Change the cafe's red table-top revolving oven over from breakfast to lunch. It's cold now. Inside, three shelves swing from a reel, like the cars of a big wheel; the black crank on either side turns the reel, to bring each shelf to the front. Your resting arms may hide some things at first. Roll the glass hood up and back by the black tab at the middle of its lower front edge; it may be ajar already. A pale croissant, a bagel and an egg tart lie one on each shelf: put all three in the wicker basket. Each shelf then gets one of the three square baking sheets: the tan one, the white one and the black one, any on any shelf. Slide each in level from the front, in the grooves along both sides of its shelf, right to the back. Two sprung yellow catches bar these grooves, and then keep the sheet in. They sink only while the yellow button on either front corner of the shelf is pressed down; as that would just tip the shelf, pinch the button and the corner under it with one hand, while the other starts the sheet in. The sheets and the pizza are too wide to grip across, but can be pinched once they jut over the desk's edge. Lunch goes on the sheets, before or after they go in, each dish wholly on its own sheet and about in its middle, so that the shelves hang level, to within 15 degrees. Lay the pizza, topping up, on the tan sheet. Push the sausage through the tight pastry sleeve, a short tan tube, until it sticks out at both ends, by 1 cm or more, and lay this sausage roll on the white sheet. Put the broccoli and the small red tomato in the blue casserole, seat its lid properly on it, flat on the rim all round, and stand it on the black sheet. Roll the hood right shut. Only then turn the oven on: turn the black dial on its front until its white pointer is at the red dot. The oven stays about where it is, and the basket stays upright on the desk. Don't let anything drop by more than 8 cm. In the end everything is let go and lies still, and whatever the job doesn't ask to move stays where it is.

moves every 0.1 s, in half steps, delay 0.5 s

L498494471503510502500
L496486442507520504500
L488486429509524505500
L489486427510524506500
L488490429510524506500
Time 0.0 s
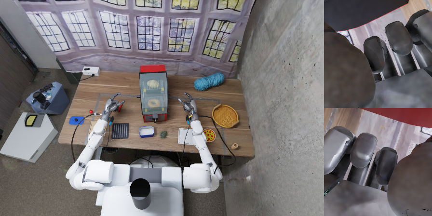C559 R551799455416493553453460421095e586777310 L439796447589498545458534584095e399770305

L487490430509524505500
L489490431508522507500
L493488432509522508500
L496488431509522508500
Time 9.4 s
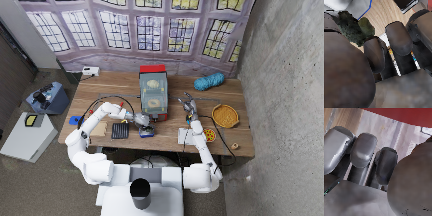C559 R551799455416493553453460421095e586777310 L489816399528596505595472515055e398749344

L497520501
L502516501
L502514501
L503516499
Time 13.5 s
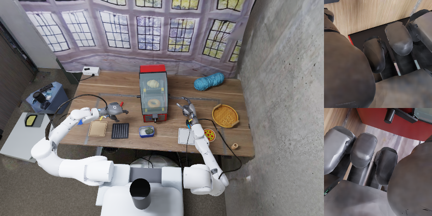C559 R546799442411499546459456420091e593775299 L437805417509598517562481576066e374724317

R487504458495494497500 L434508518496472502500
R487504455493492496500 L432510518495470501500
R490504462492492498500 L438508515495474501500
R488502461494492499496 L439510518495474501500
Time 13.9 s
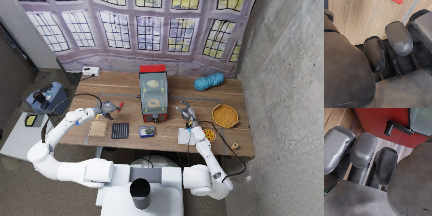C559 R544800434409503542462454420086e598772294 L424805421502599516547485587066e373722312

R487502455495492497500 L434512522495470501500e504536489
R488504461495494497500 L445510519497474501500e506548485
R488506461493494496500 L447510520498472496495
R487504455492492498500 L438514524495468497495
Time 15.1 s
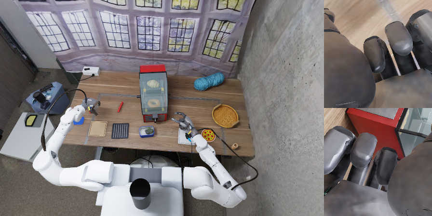C559 R536801411404512527471446421076e608762281 L388813433496600504489496599065e376737309

R495502481497496498495 L480506511498488499500
R495502481497496498495 L478510510499486497500
R495502481 L476510509499488497500
R494502483498498499500 L482508508498490499500
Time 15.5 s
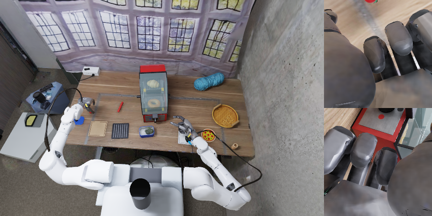C559 R533802404404515522474443422076e611758279 L379815437498600502472498596059e379743311

R495502485 L484506507498492499500
R497500489498498499500 L487508506499492497500
R497500489 L485508505498492499500
R497500489498496499500 L486508504498492499500
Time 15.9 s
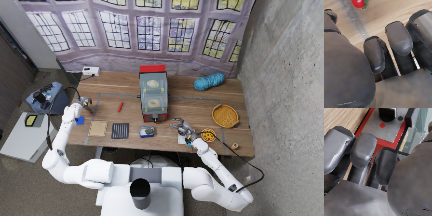C559 R533802400403516520475442423071e612756277 L375816439499600501465498594059e380745314

R496500491 L490506506498494499500
R499500495 L495504501
hold
hold
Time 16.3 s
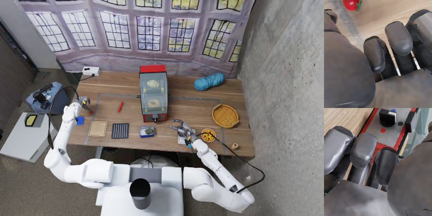C559 R532802398403517518475441423071e613754276 L371818440499600500459500591059e381746316

hold
hold
R470506499
R441512498
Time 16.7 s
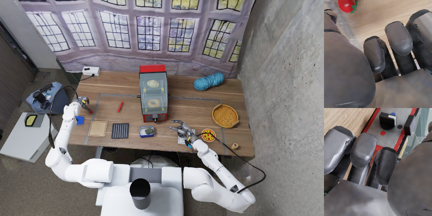C559 R531803397403517517476441423071e613754276 L370818441500600500457500590059e382747317

R424512495
R423510497
R423510497
R423510497
R423512502 L499516497
R427510506 L500530496
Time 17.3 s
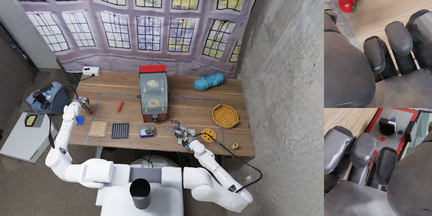C559 R523805396403518517476441423071e610758277 L370818441500600499457500590059e382747317

R442508508 L503532495
R468506519 L504538493
R488504528 L504540493
R498500524 L503530495
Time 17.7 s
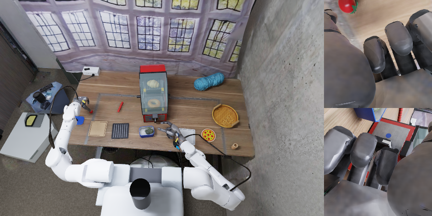C559 R508808396403517517476441423071e604766280 L370818441500600500457500590059e382747317

R496498523 L504524498
R496502523 L500520500
R496500523 L503518499
R498500515 L502510501
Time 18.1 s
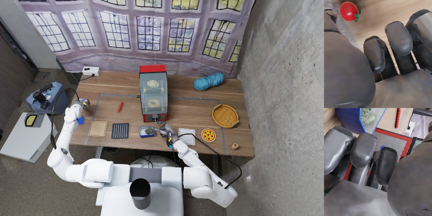C559 R501809399403517517476441423071e599771284 L370825440500600500456500590059e384749317

R497500512 L502510501
R497502512 L501510503
R496502514 L502514501
R497500517 L502514501
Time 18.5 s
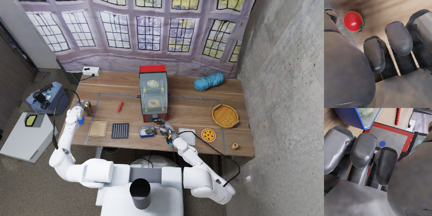C559 R501809403403517517476441423071e598772287 L370830440500600499456500590059e385751318

R498500515 L502512501
R498500511 L500506500501500498460
R498502503 L502502501501500498460
L500500500500500500471
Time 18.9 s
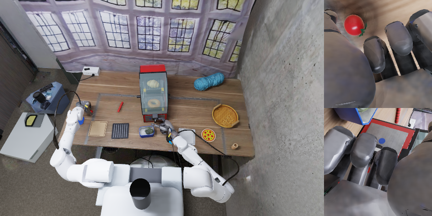C559 R500809405403517517476441423071e597773289 L370832440500600499456500590059e385752318

L500500500500500500479
L500500500500500500479
L500500500500500500479
hold
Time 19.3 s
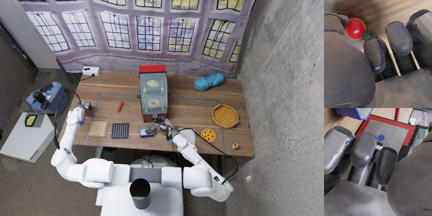C559 R500808407403517517476441423071e596773290 L371833440500600500456500590026e386752318

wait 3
R499486497
R500470493
R499448490505500503500
R499436490507500504500
R494416494510500506500
R492406498512500507500
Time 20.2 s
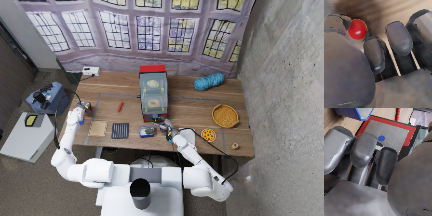C559 R500808407403517517476440423071e596773290 L371833440500600500456500590026e386752318

R492412502510500506500
R492400507513498505500 L500476500
R493386512517498507500 L500454500
R492374521517498510500 L498438503
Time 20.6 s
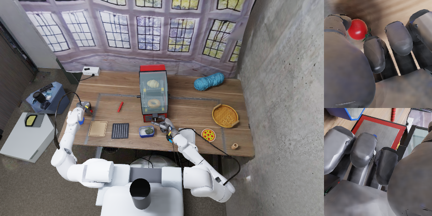C559 R501801405403517518476441423071e598772289 L371833440500600500456500590026e386752318

R493376528516500509500 L499438502
R494390534515500506500 L509448496502504501490
R495398536515500506500 L518458492500508500490
R496420530513500505500 L519474490498508499490
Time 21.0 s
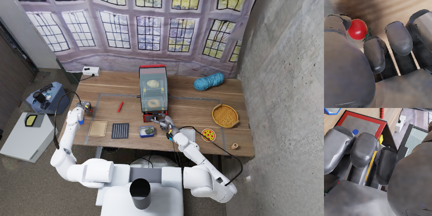C559 R500787405403514518477444420071e600771290 L371829440501600499456501590026e385751317

R496426535511500504500 L519472490500508500490
R494424543510500506500 L522468490499508497490
R496430539510500506500 L518472492499506497490
R496436544510500503500 L525484489500510500490
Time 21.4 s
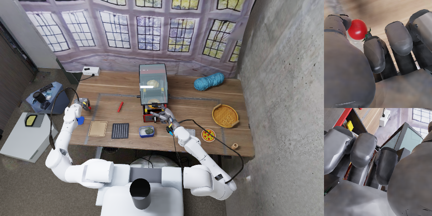C559 R499770411402509519480449417071e600771295 L373819439501600499458501591026e382747315

R496438551510500503500 L538492483498514499490
R496446546509500505500 L535496483498512496490
R496450551507500504500 L532496484499512497490
R496450560507500504500 L536494482498514499490
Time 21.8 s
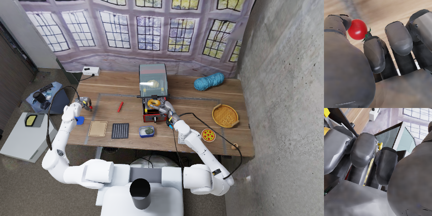C559 R498759418402505519481452414071e597771303 L376813438502600499463502593026e380744313

R496456551508500502500 L534496485498512499490
R496462555508502502500 L534496485498512499490e502508492
R495464564509502505500 L538496483498512496490e503510490
R497468558507500504500 L536496486498510496490
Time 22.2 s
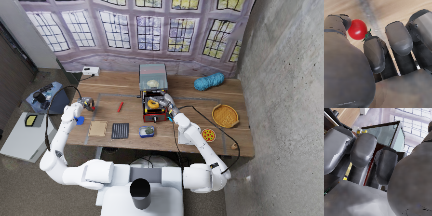C559 R497750427402503519482455413071e595771313 L383812435504600498470503595026e379743311

R496474560508500502500 L534496485499512497490
R495478569508500502500 L541496482499514497490
R496482560505502503500 L534496485498512499490
R499486550505502503500 L540496484497514498490
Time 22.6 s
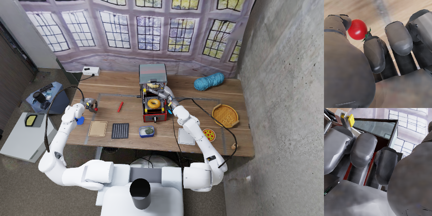C559 R496744439402500519483458411071e591769322 L391812431505600496479505598026e378742309

R496492546 L547494479497516498490e504510498
R499496538504500500500 L552494477497518498490e505512496
R499496530 L556492479498518496490
R500498512 L554492478498518496490
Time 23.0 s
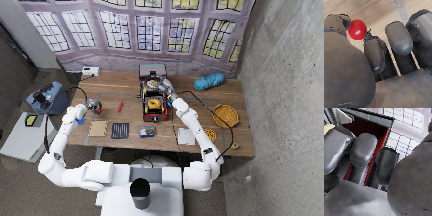C559 R495741451402497519484461409071e587767330 L398811428506600494487507599026e378743308

R501498498 L554494478496518495490
R505496468498502499500 L547496479497516498490
R510496439497500498500 L541496485498514499490
R512496431495500497500 L537494484498512499490
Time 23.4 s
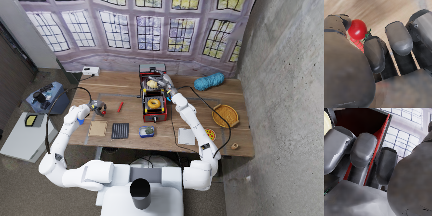C559 R495740458402496519484463408071e584766335 L407810424507599491499510600026e378744308

R536504445 L537496484497512498490
R556510456 L539496485497514498490e507510508
R563516467 L536496486497512501490
R564518473 L538494487498512499490
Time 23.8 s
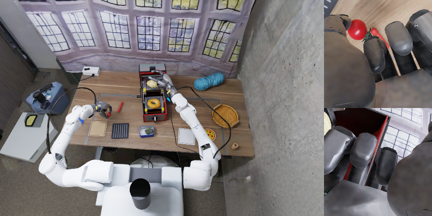C559 R495739452402496518484462409071e586766332 L417809420508599488510512599026e379744308

R567516476 L540492486498512499490
R569520480 L538494487498512499490
R569518480 L540494486498514499490
R569518480 L539496485497514498490
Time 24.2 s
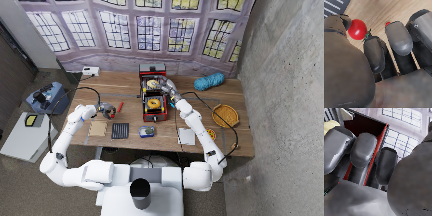C559 R504740443402498519483461410071e593767323 L424809416508598484518514597026e379744309

R566518482 L536496486498512499490
R543514490 L523496492500506500490
R536512493 L520496493498506499490
R534510489 L519498495498506499490
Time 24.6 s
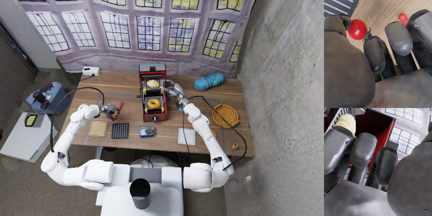C559 R516743439402498519484461409071e600766314 L431808414507598482526516595026e380745311

R537510491 L519498495500506500490
R529510494 L515498495500506500490
R524508495 L512498495
R519506495 L511498497
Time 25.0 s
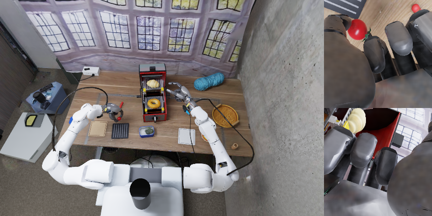C559 R525746436402497519484461409071e604764307 L436807411506598480531517593026e380746312

R517506494 L511498497498504499490
R516504496 L509498496
R516506496 L508498498
R515504497 L508500498
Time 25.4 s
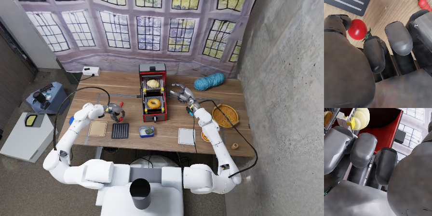C559 R531747435402498519483461409071e606763304 L439807410506598479534518592026e381746313

R510504499 L506500497
R505502499
hold
hold
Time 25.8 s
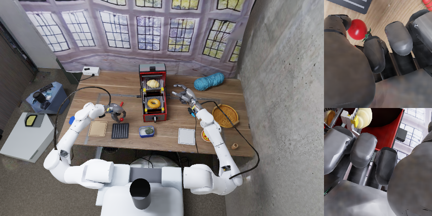C559 R533748434402498519483461409071e607763302 L440807410506598479536518592026e381746314

hold
hold
hold
hold
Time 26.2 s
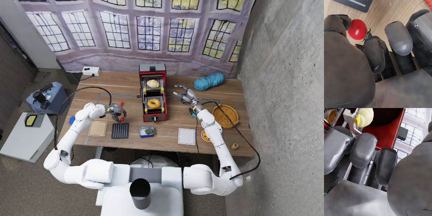C559 R535748434402498519483461410071e607763302 L441807410506598479536518592026e381747314

hold
R501524514490502506500 L526502492497508501490
R503550532481502512500 L551504483496516500490
R504558537479504513500 L561502482498518499490
R502558536478504515495 L560502484498516499490
R501558538479506516495 L564504481496518500490
R503556534480506514500 L561504482497516501490
R503556534480506514500 L563502483498516499490
R505558540479506516500 L565502480496516500490
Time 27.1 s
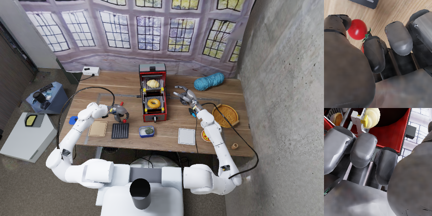C559 R535756438402494521485451414071e605765304 L448808407504597476543520588026e383749317

R502556536480506514500 L559504481496516500490
R501556535480506514494 L556506486498516499490
R501558538479508516494 L555512485498516499490
R502554536480508514500 L548512484497512501490
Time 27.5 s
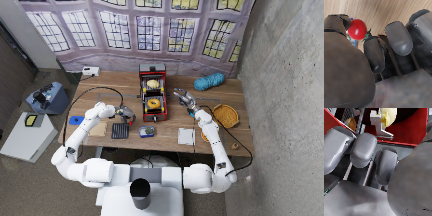C559 R536767444404487526487438423066e600768308 L460809403501596473552523583026e387752321

R501554535480508514500 L539518488497510501490
R503558539479508516500 L533522491498508499490
R501554535481508512500 L526524492498508499490e510502515
R501554535481510512495 L515528495e506498510
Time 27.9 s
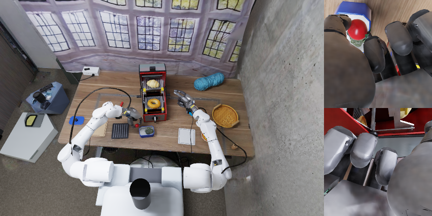C559 R537779451408481533491426433059e595770313 L471811399498596471560524576025e392756326

R501552535480510514495 L505530499
R500552532483508513500 L500528500
R500530521491504508500 L501516498
R499522518492504507500 L501516498
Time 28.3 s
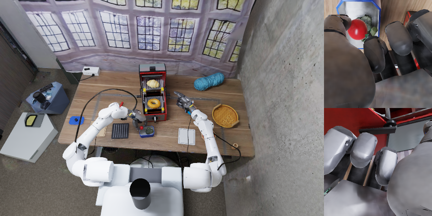C559 R538790458412478541495417444059e590772318 L478815397496595470565525572025e395758328

R499522518492506507500 L501516498
R497524517492506507500 L500518496
R496520514493504505500 L502514497
R499516513494502503500 L502512497
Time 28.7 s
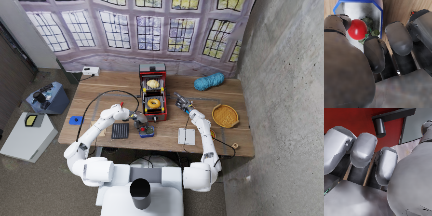C559 R539800464416475549499411454054e585772323 L478819397496595470565525571025e396759329

R498512511495502504500 L501510498
R497512510495502504500 L499510497
R497512510496502502500 L501510498
R497512510496502502500 L502510497
